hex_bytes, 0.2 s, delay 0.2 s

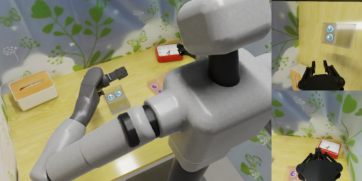R 206 835 916, -56 30 77, 82 2 58, 0. L -168 889 705, -12 81 57, 49 55 -68, 27. Camera 1043, 0 79 61, 100 0 0

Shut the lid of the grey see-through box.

7BF75A85D900702718FFF8B786685B7907F79D7A55
